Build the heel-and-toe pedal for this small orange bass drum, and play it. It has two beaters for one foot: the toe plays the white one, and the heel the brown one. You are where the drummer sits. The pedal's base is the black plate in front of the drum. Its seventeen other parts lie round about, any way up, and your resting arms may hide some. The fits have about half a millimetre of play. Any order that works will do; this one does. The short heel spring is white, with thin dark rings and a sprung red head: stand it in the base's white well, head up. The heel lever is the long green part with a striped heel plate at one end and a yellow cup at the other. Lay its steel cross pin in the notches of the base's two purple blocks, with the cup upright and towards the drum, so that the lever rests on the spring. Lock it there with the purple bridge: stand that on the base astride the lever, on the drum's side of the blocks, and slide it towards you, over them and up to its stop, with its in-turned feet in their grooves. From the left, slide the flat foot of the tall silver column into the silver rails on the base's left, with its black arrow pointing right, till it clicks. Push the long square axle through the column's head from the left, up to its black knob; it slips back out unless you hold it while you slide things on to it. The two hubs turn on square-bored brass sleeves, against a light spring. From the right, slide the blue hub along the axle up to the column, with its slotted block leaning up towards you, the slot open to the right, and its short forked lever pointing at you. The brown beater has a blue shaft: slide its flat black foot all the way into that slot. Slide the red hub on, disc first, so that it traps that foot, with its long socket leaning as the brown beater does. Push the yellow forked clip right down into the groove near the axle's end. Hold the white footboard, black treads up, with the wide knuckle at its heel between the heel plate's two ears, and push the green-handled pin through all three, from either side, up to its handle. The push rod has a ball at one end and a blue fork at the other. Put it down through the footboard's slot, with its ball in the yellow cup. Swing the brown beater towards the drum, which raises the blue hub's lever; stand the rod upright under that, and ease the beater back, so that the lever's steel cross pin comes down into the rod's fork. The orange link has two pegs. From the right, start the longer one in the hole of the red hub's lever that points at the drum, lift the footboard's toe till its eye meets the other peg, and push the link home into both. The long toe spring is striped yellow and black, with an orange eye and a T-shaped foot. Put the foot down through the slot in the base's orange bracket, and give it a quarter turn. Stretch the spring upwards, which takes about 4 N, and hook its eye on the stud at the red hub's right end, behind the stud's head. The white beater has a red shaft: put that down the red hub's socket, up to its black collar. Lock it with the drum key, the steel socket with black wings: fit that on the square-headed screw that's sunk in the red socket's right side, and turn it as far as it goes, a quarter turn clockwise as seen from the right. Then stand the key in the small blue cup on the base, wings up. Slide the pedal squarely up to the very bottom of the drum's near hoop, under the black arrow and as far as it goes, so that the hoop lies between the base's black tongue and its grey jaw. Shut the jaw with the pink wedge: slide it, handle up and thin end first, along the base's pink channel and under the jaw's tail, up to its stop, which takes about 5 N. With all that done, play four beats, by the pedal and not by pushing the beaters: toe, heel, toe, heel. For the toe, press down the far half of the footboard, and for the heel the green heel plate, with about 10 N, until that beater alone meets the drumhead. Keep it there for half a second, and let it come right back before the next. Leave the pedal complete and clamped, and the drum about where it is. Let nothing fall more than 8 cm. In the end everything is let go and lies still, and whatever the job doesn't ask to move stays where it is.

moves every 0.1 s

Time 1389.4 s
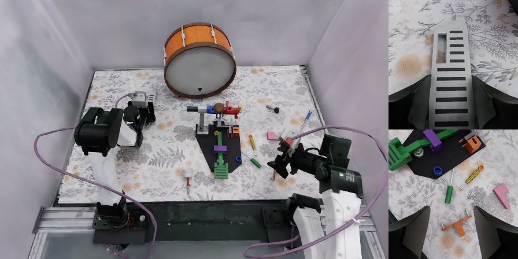C559 R564675328439552560564488576060 L441709408509526596600500491054

L501495500
L501490501500501500490
L501479500
L500468499
L500452492
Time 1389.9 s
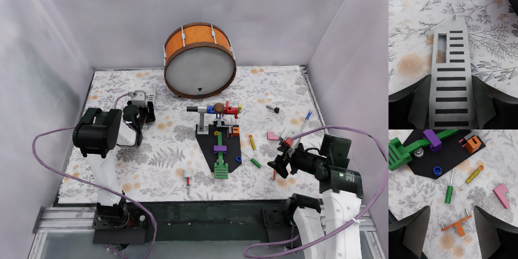C559 R564675328439552560564488576060 L441706408508527596600500491054

L499440484500501499490
L497438468498501499490
L495446453495500498490
L493461440492500498490
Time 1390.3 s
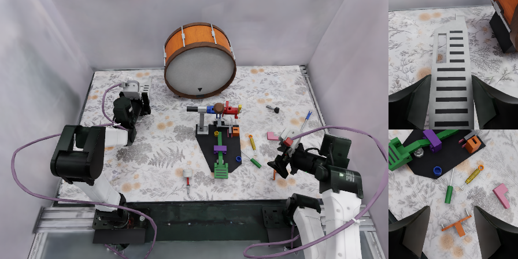C559 R564675328439552560564488576060 L440683401508522597600500491054

L493473434490500498490
L493488436488500498490
L493498440488500497490
L494506444488500497490
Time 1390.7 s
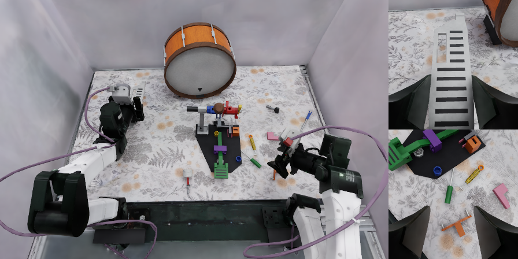C559 R564675328439552560564488576060 L438671384508524597600499492054

L496514458488500497490
L499516458489501497490
L501516456490501496490
L501517449490501496490
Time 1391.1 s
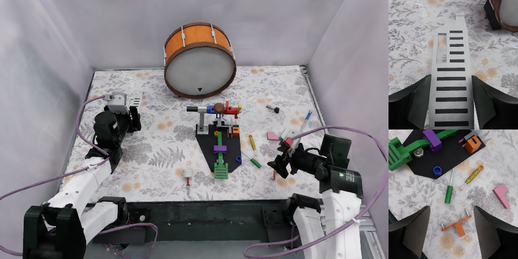C559 R564675328439552560564488576060 L437672372507529595600498493054

L512518451487501493490
L522523457483500491490
L520528470483500492490
L526531475480498492490
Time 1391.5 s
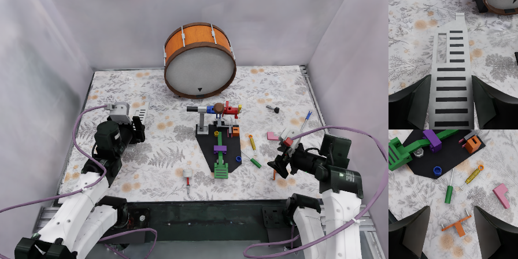C559 R564675328439552560564488576060 L443673362512535593599492490054

L527526479481495493490
L532520481481493493490
L536511480484492495490
L531504480487489497490
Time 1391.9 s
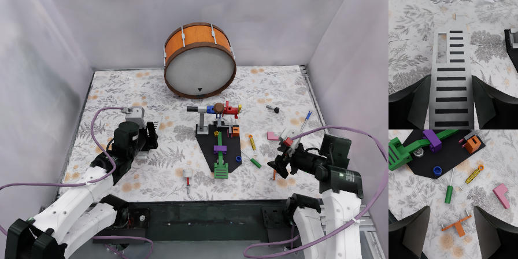C559 R564675328439552560564488576060 L456682355515553583599487491054

L529503478488487498490
L516503483491488499490
L513501481494488502490
L514498478496488504490
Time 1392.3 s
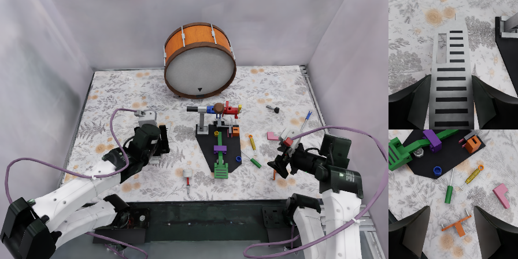C559 R564675328439552560564488576060 L464683350511560579599486496054

L522494474498489506490
L515493480499491504490
L508491481503490505490
L506488479507490506490
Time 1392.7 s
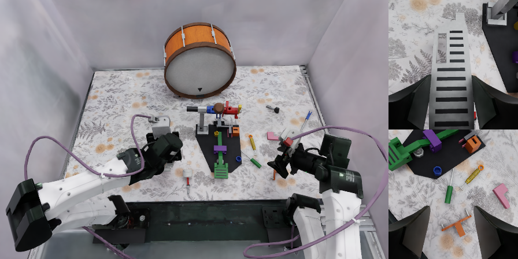C559 R564675328439552560564488576060 L475683341508561579600490498054

L513484474510492508490
L509485481508493506490
L505482485511493505490
L504480486514494504490
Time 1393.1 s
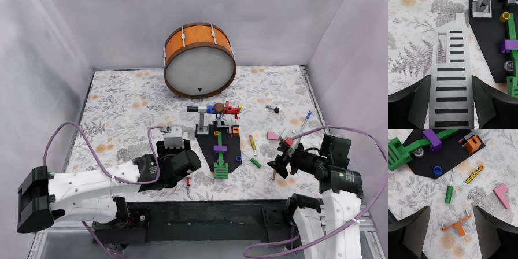C559 R564675328439552560564488576060 L483680334507557582600493496054

L511477482516497505490
L521482489515498504490
L523486503514496503490
L518490512512495502490
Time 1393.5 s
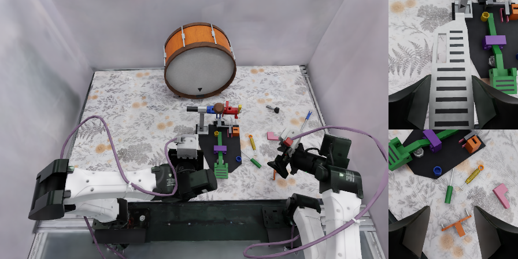C559 R564675328439552560564488576060 L494678329508548588600497492054

L521495518510496501490
L525496523508497500490
L531499527507497501490
L521497524506497501490
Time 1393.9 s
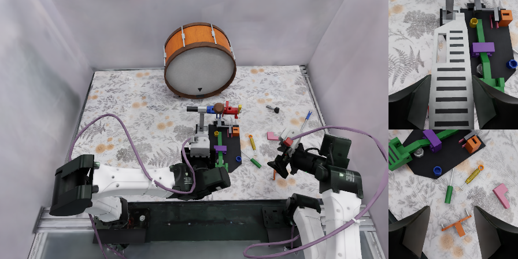C559 R564675328439552560564488576060 L504681333508544589600497493054

L520498526506497501490
L520500528506498501490
L526503533506498502490
L519502527505498502490
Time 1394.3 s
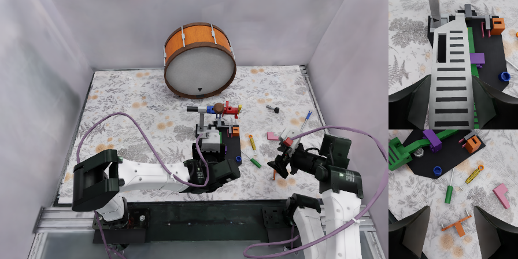C559 R564675328439552560564488576060 L511685339508542590600497493054

L518503527505499502490
L518502527505499501490
L520504529505499501490
L516504525504499501490
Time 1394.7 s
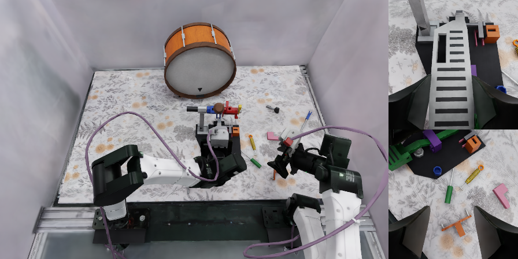C559 R564675328439552560564488576060 L518690347507539592600498493054

L512502521503499501490
L510498519503499500490
L509498518
L506499517
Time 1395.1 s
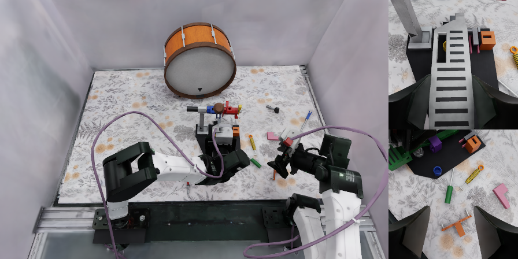C559 R564675328439552560564488576060 L522692351507536593600498493054

L504500514502499501490
L503499513
L502497510
L502497510
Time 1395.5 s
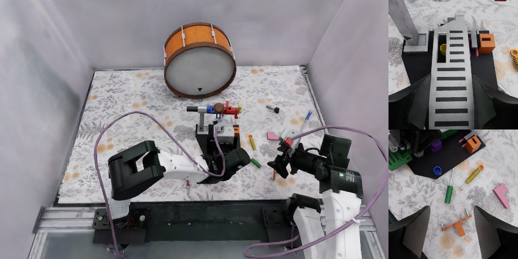C559 R564675328439552560564488576060 L523694353507535593600498493054

L502497511
L502498511
L500499509
L499498507
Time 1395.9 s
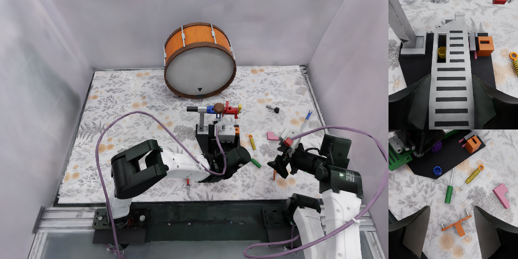C559 R564675328439552560564488576060 L524694355507535593600498493054

L499496506
L498495505
L498496505
L498496505
L498496504
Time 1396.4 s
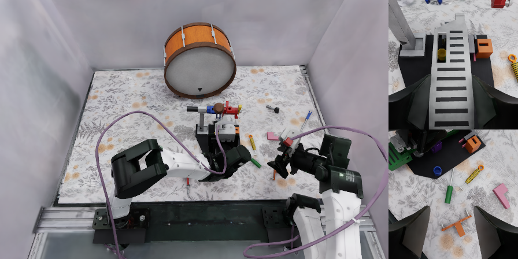C559 R564675328439552560564488576060 L525693356507534594600497494054

L497498502
L497501500
L497502499
L498501499
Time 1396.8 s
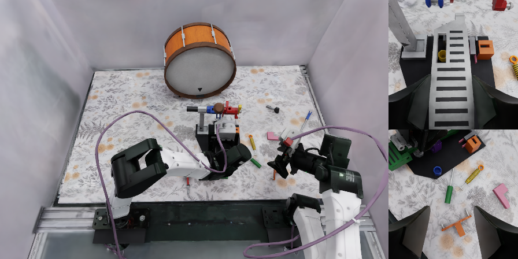C559 R564675328439552560564488576060 L524693356506535593600499494054

hold
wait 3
L499502500
L499505501
L498506501
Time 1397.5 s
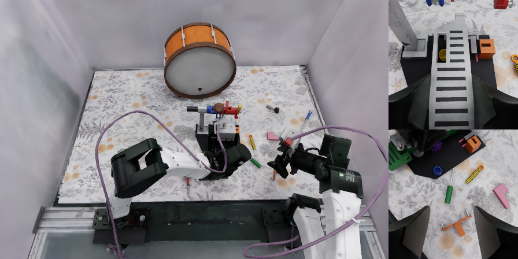C559 R564675328439552560564488576060 L524694356506535593600499494054

L499508501
L498510500
L498511499
L498511499
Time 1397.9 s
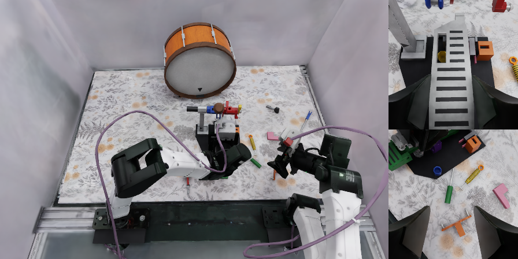C559 R564675328439552560564488576060 L525693357506535594600498494054

L497511499
L496511499
L496510499
L496510499
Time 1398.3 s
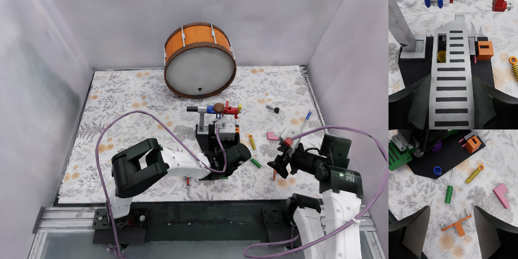C559 R564675328439552560564488576060 L524694357506535594600498494054

L497510499
L498507499
L499503499
hold
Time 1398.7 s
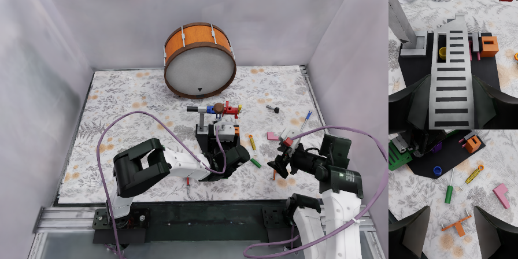C559 R564675328439552560564488576060 L524696356506535593600499494054

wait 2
L500500500
L500501499
L500502500
L500502500
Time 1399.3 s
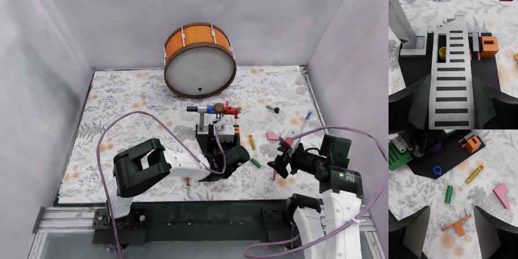C559 R564675328439552560564488576060 L524697356506535593600499494054

L500502500501500499490
L500503500
L500504500
L501503500
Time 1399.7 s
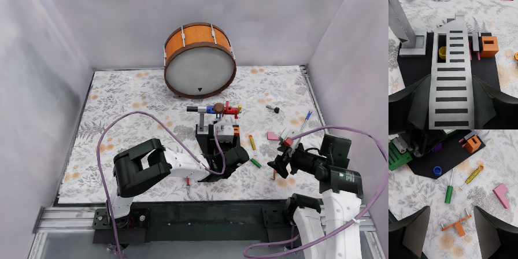C559 R564675328439552560564488576060 L524697356507534594600498494054

L500505500
L500507500
L500509499
L500510499
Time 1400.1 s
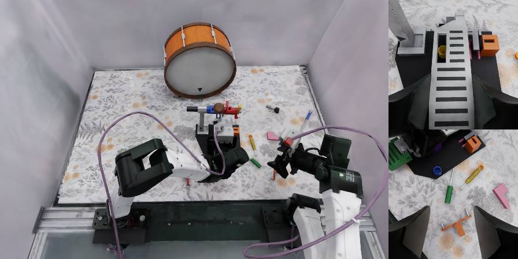C559 R564675328439552560564488576060 L524699356507534594600498494054

L500509499
L501507499
L501504500
L501502500
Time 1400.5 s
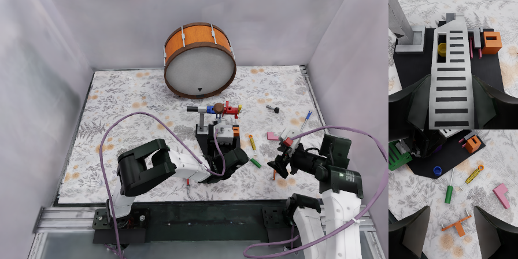C559 R564675328439552560564488576060 L524701356507535594600498494054

L500501499
hold
hold
L500501499500500500514
L500501499500500500512
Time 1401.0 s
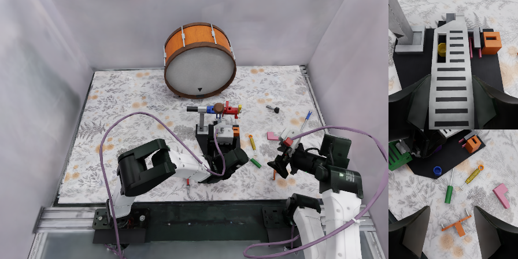C559 R564675328439552560564488576060 L524701356507534594600497494060

L500501499500500501512
L499502499
L499502499
L499502499
L499502499
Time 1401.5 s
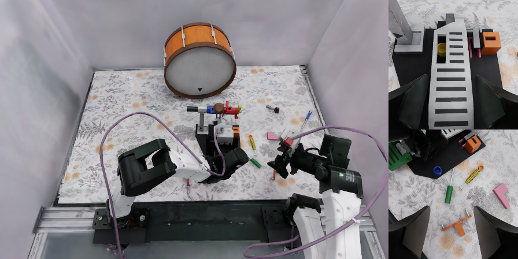C559 R564675328439552560564488576060 L524701356507534594600497494066

hold
hold
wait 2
R501506501497501500500 L500499496500501500500
R501511502494502499500 L501497492
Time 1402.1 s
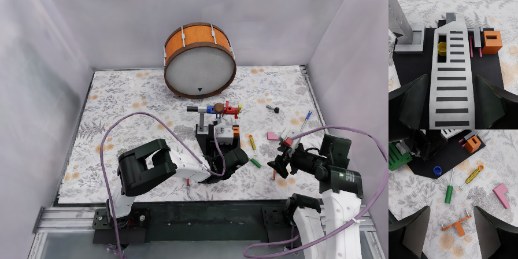C559 R564675328440553560564488576060 L524701356507535594600498494066

R502525504487504498479 L500495485
R502537505480506497479 L499492479
R504547506476509496485 L498486473501502498500
R506549506476512494500 L497479471501502497500
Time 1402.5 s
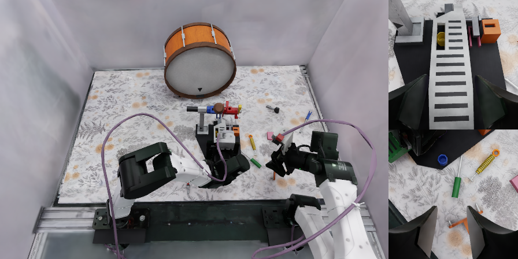C559 R563686328442565549566502575040 L524701351508535593600501492066

R507545505480513492500 L495472466502507496500
R507540504483513491500 L496468462503512495500
R507527505489511492500 L496470471503510495500
R507519506493509494500 L498465473505513493500
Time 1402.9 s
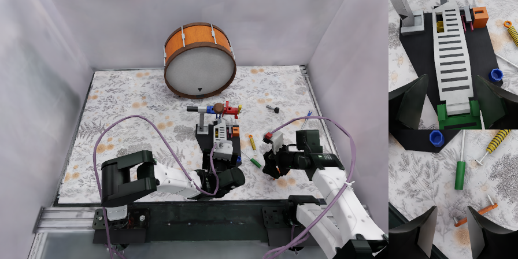C559 R564698327450577539571511569040 L522697340517534593598501482066

R506513506496507495500 L498466471505516495500
R504510504498505497500 L496471473505515495500
R502507503499503498500 L499466470506518493500
R501504503 L500464467507520491500
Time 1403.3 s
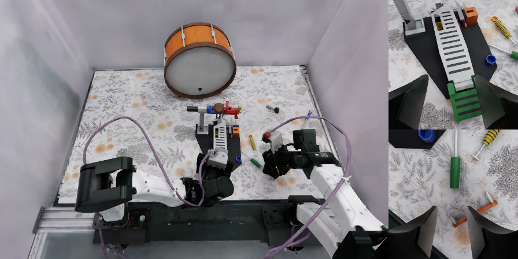C559 R565701327454580538575512565040 L517690331530529591595502468066

R501502503 L499471472506518492500
R500502502 L498470472506519492500
R500502502 L499471475506518491500
R500502501 L495474474506518492500
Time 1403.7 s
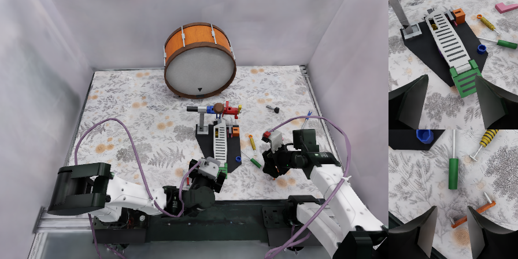C559 R566701328455580539576511565040 L513685323545522587588503453066

R500501501 L501477481505514492500
L503478484504513492500
L502482486504511493500
L499484485504511494500
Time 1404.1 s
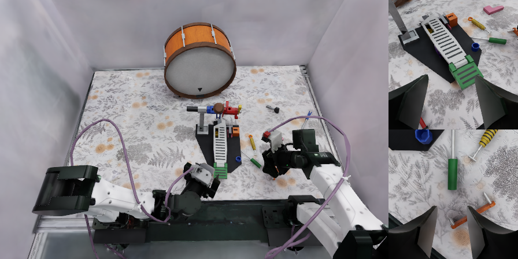C559 R566701328455580539576511564040 L510682319553517583584504446066

L500483485503511493500
L502483487502510493500
L502485489502509493500
L502487489502509493500
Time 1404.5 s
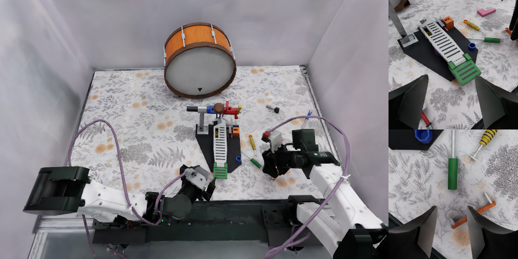C559 R566701328455581539576511564040 L508679316558514580581504441066

L501488489502509494500
L501488489502509494500
L504487491501507493500
L506488492500506494500
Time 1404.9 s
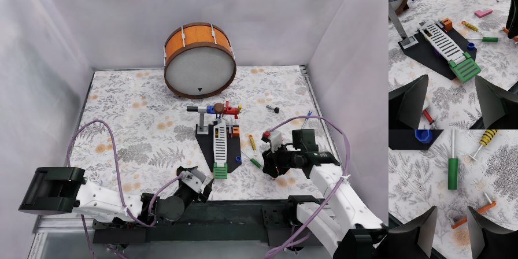C559 R566701328455581539576511564040 L506679315560512579579505439066

L507490494500505494500
L506491494499505495500
L506491495499505495500
L506492495499505495500
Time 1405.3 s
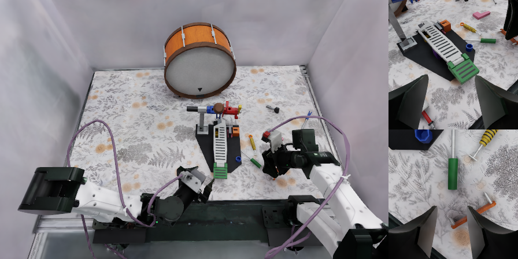C559 R566701328455581539576511564040 L507678315562510578578504438066

L505493495499504496500
L504496496500503497500
L502498498
hold
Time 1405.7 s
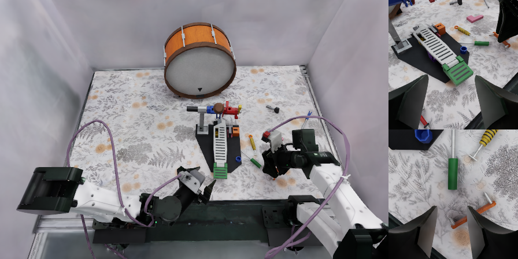C559 R566701328455581539576511564040 L508676314564509576576501435066

hold
hold
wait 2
R499501500
R499502501
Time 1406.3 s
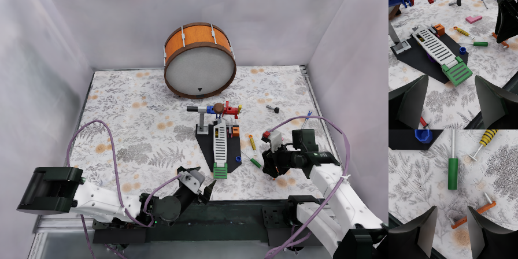C559 R566701328455581539576511564040 L508676313565508576576501435066

R497504502500500501500
R497506504499501502500
R497507504
R496508504499501503500
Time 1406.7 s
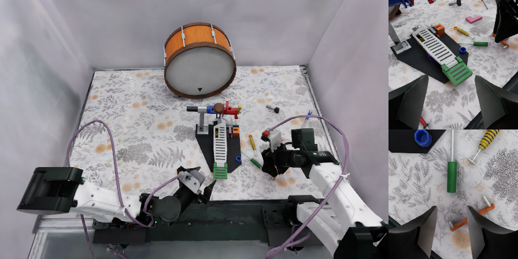C559 R565701329455580539576511564040 L508676313565508576576501435066

R494509503499501503500
R494509502499501503500
R493508503500501504500
R493509504500501504500
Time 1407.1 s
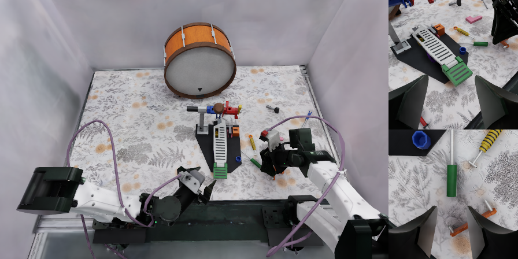C559 R564704330454580539576513564040 L508676313565508576576501435066

R493509503499501504500
R492509503499501504500
R492508504499501505500
R493508503500501505500
